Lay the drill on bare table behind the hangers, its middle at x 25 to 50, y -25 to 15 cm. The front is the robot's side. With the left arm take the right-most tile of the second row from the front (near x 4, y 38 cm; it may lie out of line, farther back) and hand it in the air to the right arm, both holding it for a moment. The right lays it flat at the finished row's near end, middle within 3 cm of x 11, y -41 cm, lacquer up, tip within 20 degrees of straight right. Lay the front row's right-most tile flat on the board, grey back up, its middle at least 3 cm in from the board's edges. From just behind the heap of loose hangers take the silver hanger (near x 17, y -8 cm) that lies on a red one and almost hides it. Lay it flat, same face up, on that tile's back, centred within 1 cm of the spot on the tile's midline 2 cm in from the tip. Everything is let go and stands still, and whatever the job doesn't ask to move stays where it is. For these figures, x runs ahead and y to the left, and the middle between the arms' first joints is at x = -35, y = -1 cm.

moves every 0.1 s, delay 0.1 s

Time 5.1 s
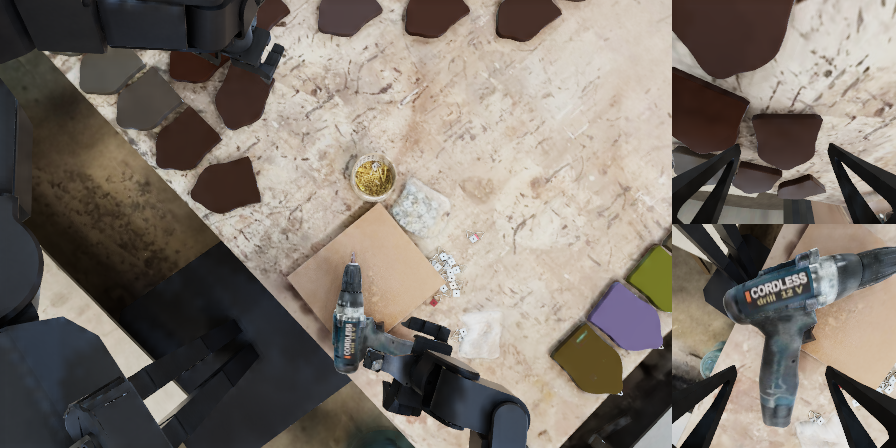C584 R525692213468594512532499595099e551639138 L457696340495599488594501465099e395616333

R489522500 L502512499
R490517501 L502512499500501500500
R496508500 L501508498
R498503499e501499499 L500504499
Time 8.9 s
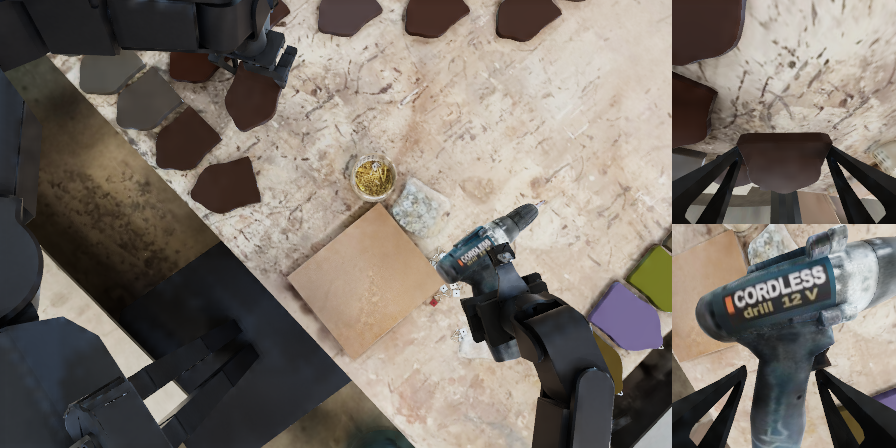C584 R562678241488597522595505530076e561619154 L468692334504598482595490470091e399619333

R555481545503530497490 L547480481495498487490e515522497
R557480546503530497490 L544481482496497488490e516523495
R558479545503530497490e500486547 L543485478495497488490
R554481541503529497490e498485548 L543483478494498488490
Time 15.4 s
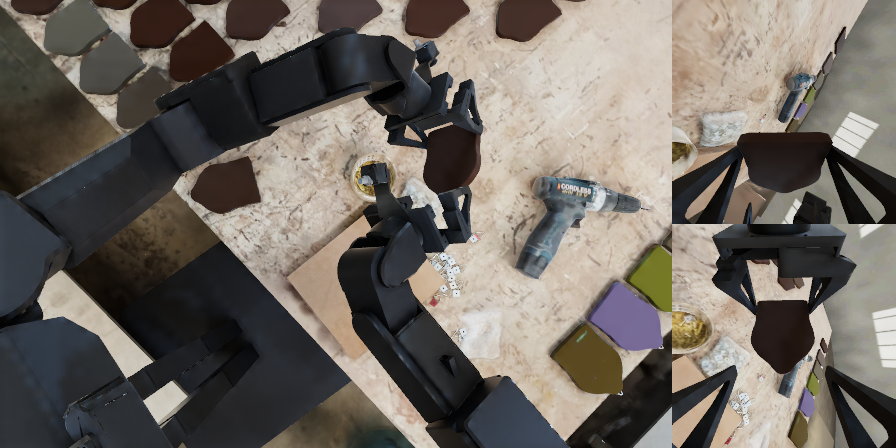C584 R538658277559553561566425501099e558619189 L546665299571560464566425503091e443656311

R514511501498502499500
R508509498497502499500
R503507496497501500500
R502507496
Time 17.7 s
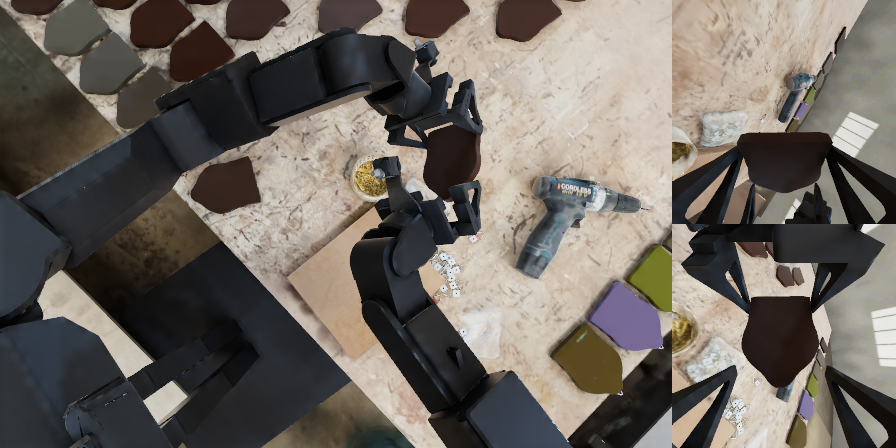C584 R542661278561553559565424502099e558619190 L546665299571560464566425503091e443656311

R502504513499500500500
R498503516
R500500518
R502501518
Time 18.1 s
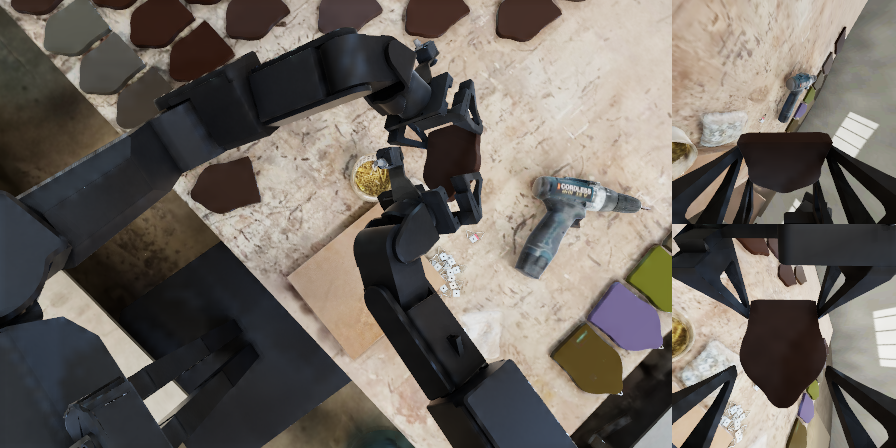C584 R543663282561555558565424503099e557619193 L546665299571560464566425503091e443656311

R502500519
R501499519e495494515
R500497513e497494511
R499495507
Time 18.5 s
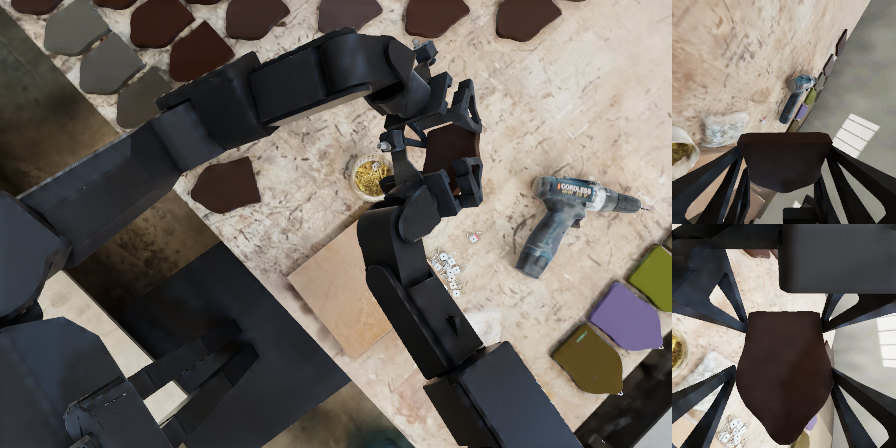C584 R544665288560555557566425503099e555619197 L545666300571561465566425503091e443656311

R499496504
R499496503
R499496503
R498496503
R498496503
R498496503
R498496503
R498496503
R499496503
R499497502
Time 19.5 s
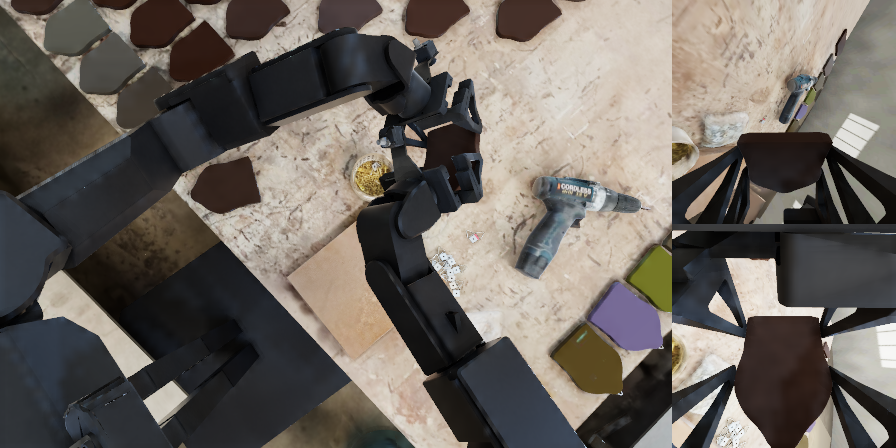C584 R544664289560555558566425503099e555619198 L545665300571561465566425503091e443656311

hold
hold
hold
R500499500500499500477
R500499500500499500477
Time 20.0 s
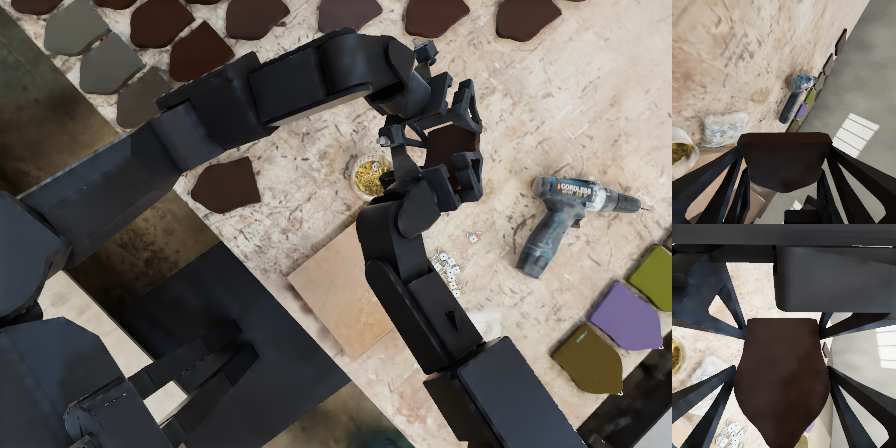C584 R544664289560554558565424503096e555618199 L545665299571561465566425503091e443656311

R500499500500500500483
R500499500500500500483
R500499500500499500483
hold
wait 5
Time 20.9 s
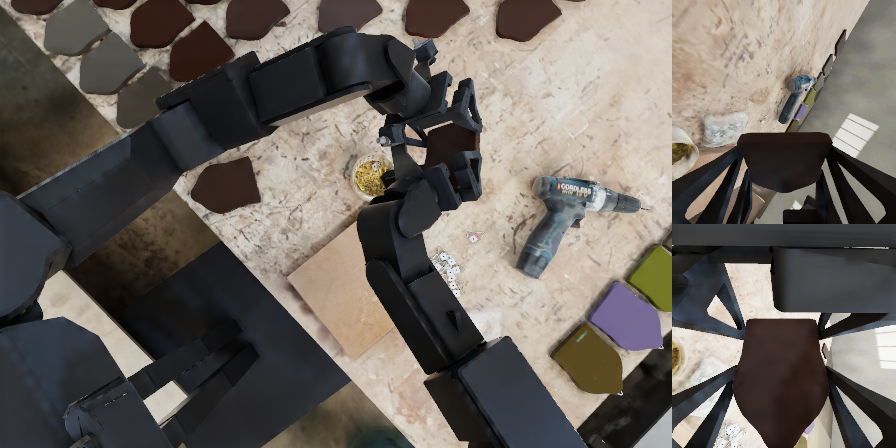C584 R544663290560554559565424503093e555618199 L545665300571561465566425503091e443656311

hold
L500500500500500500514
L500500500500500500509
L500501500500500500507
hold
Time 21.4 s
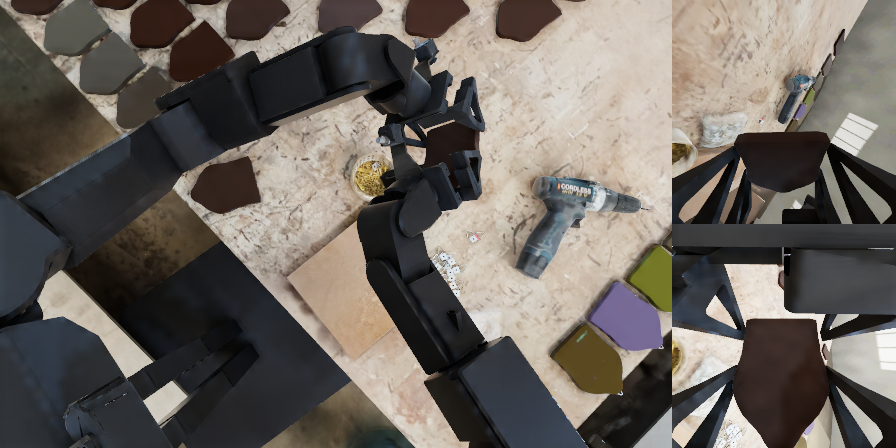C584 R544663290560554559565424504093e555618199 L546665300572560465565424503098e443656311

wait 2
L494496503
L489492506
R499499489 L479488509503501499500
R498498479 L470487511504501497500
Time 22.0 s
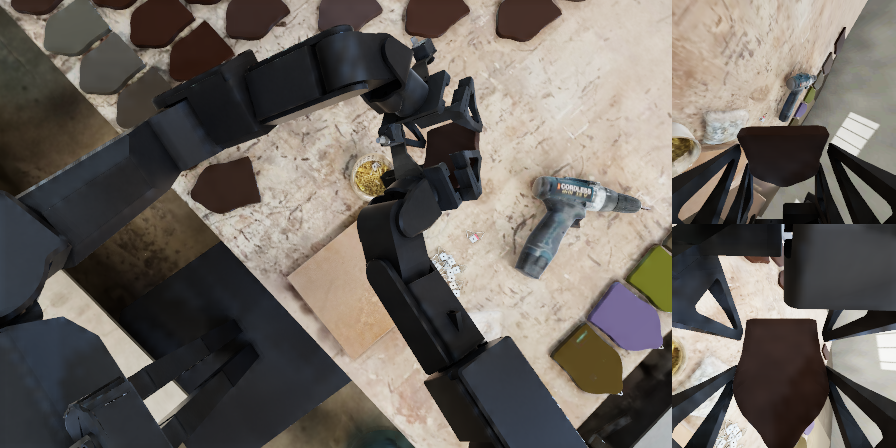C584 R544663289560554559565424504093e556618197 L543663300571561465566424502098e440656312

R502500464500497502490 L457494506511503494500
R506503455501493505490 L446507498515506492500
R519510446502489508490 L436516490519509491500
R527518443502486511490 L434517489522509490500
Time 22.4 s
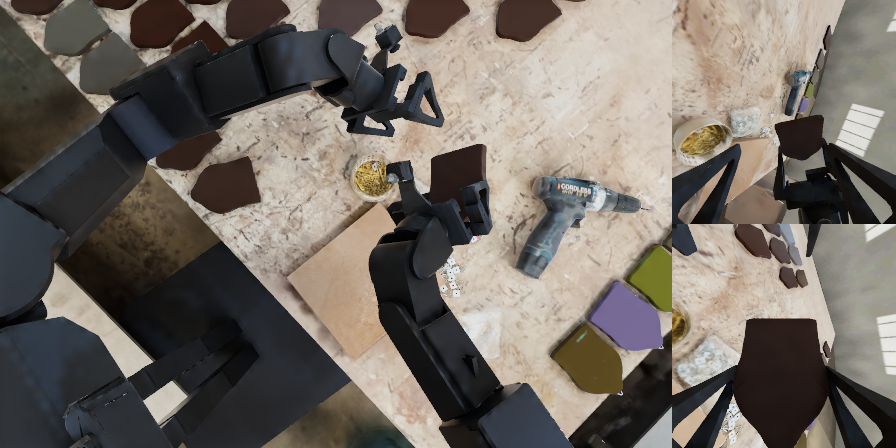C584 R546663276553555564568427507093e560616182 L527661301576558469556418485098e422656315

R536522441502486512490 L433515486522510489500e415500491
R539521442502486511490 L433516485522510490500e414493486
R543520443502487510490e491488429 L434516485520510490500
R549520444502488510490e489489442 L434516489522509490500
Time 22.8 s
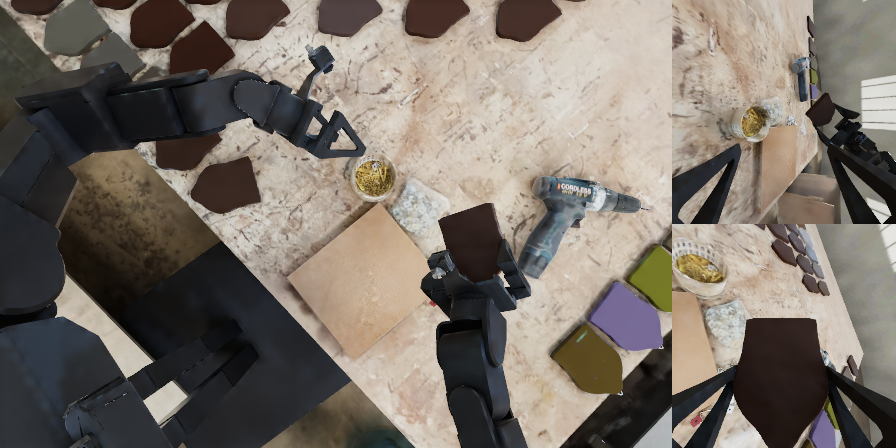C584 R556672254521560577576440526093e562611149 L502666296582552475536420452098e389655312

R554520444502490511490 L433518492521508491500
R555522444501490510490 L433519489520509493500
R553522443497493510490 L434520491521508493500e441449480
R552522440493497511490 L436519491520508493500e450452477
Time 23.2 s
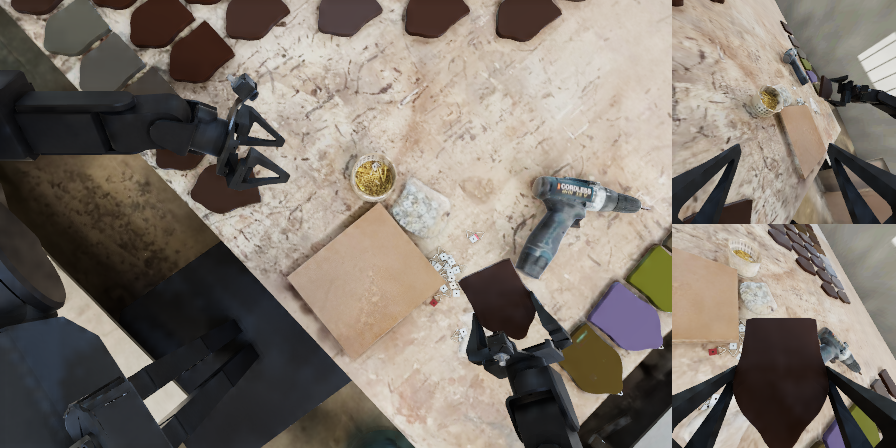C584 R569680232490557581578454542093e558606133 L477671291588543479512437423098e359638305

R548520439490499512490 L442521495518503499500
R546521438487501513490e502501505 L447524499519500505500
R544520439487500512490e505506514 L458517497518497510500
R541519446489502513490 L464516495516493516500
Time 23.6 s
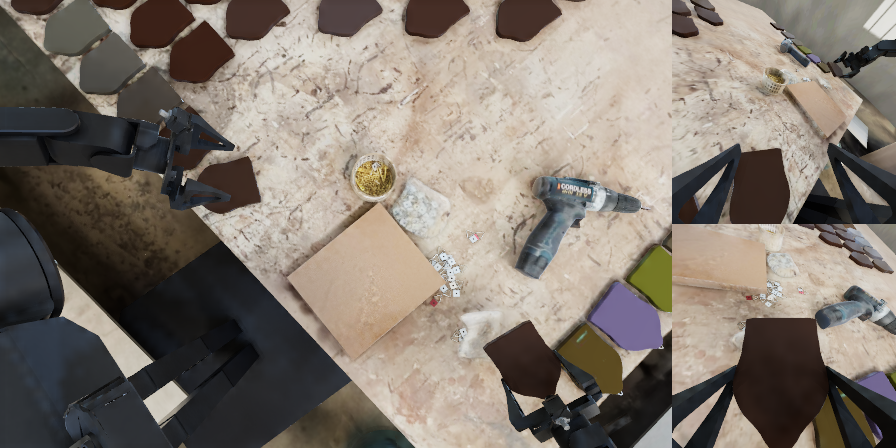C584 R582688205470565570582479554093e559605134 L454679289587547488507464407098e343623296

R531523460490501511490 L472509490516492515500
R525525467490500508490 L474509488515491515500e483508465
R516521483494501504490 L480514487511493512500e487517467
R509523492496502500490 L484520486506494509500
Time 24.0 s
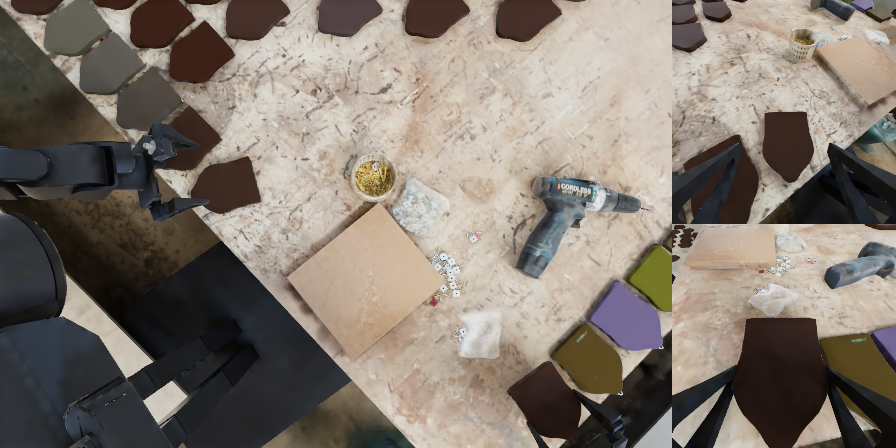C584 R593695189459566563583498556093e561609145 L442685289573567513523495403098e337621286

R500521498 L491522493503496505500
R499521501 L497521496
R499517503 L499514502
R499514503 L497509503
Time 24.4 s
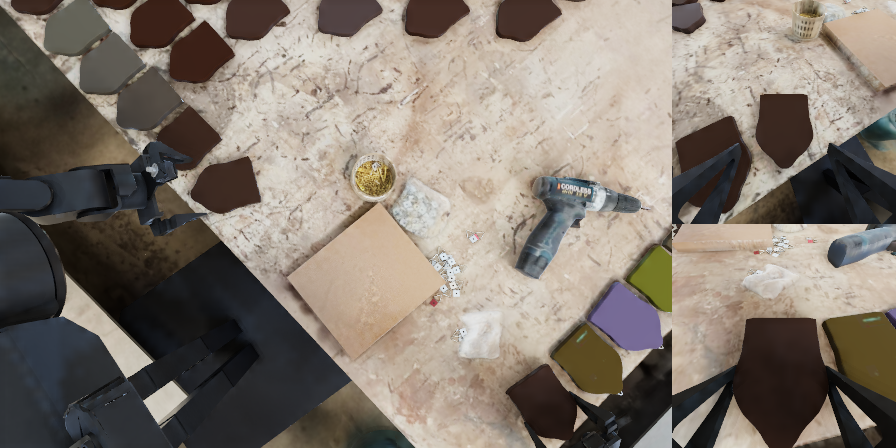C584 R594702188460567563584499555093e562614149 L438692285568571519527500404098e335627280

R500509502 L499504501
R499505501 L499503501
R499504502 L499503501
R498504502 L499503501
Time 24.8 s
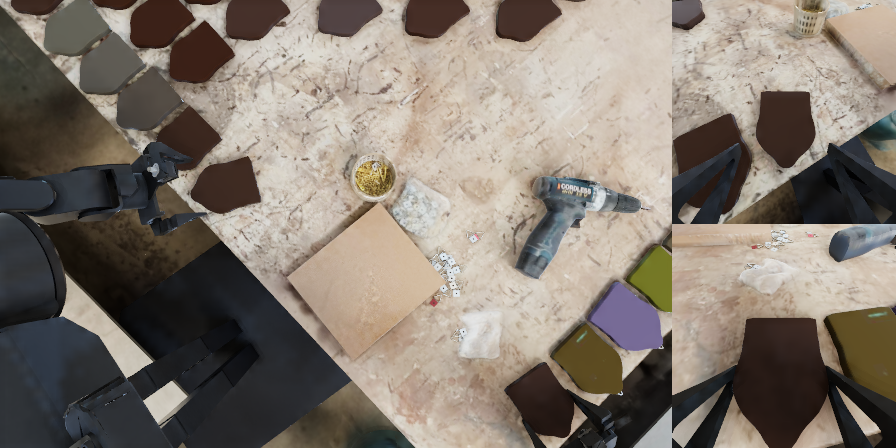C584 R594704188460567563584499555093e562616151 L438693285568571519527500404098e335627280

R498504502 L499503502
R498504502 L499503502
R498504503 L499503502
R498504503 L499503501
R498504502 L499503501
R498504502
R498504503
R498504502
R498504503
R498504502
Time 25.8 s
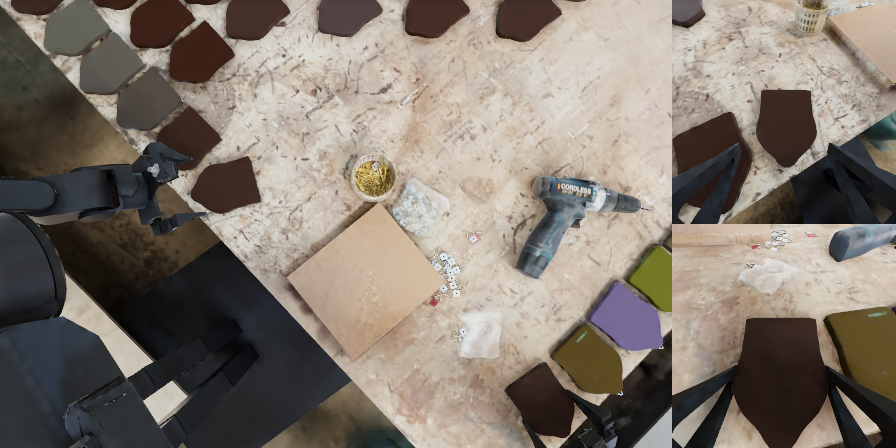C584 R594704188460567563584499555093e562616151 L438694285568571519528500404098e335628279

R498504502
R498504502
R498504503499499501514 L509500502
R498504503499499501507 L517500504
R498503503499499500506 L530497507
R497504502 L534499508
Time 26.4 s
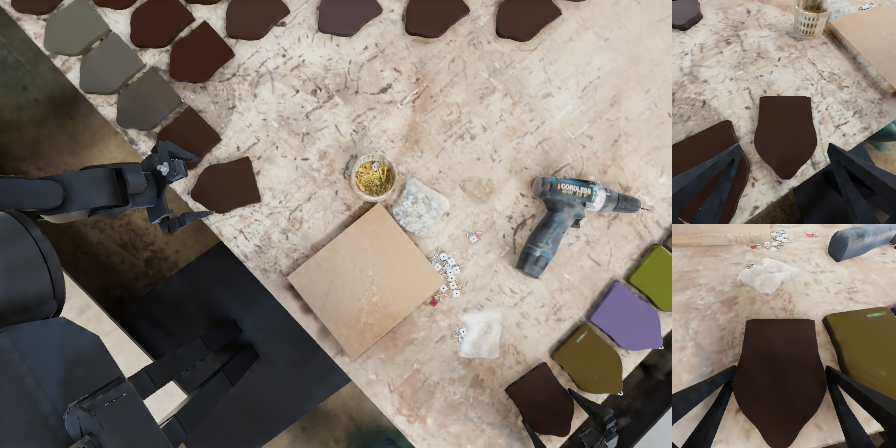C584 R594704188460567563584499555098e562616152 L442694286567571519527500404098e338633280

R498498500 L536499508501501499500
R499493499 L532501507
R499484499 L521505504
R502475497 L512508502
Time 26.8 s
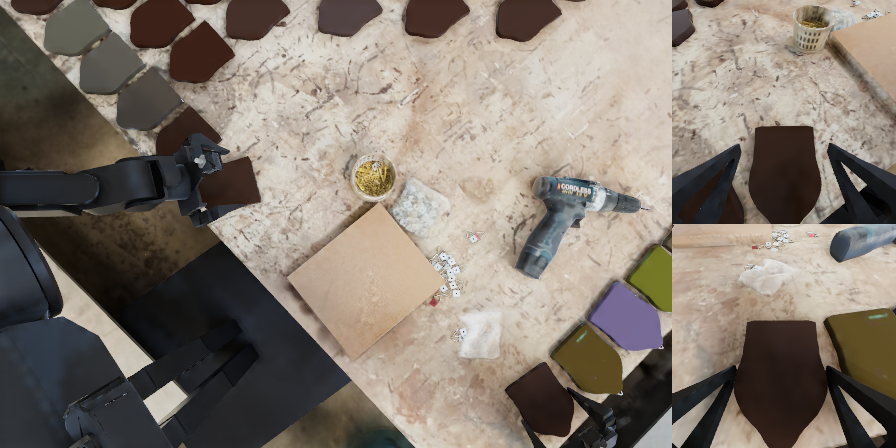C584 R594703188459567561583500555098e562615151 L456694289568571519527501404098e346646283

R500466502 L503513501
R494463508 L500514500
R489463516503499501500 L499511501e500505493
R489466520504499500500 L499509500e499504493
